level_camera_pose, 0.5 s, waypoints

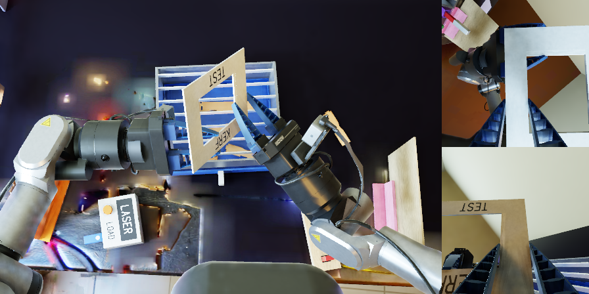R 41 894 309, -63 -24 74, 51 59 62, 43. L -15 867 229, 99 -12 -1, -8 -70 71, 31. Camera 1142, 0 97 25, 100 0 0
R510723327437476574551559562043 L496717307599488499492430571031

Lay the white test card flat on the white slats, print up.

R511723327437476574551559562000 L496717307599488499492430571046
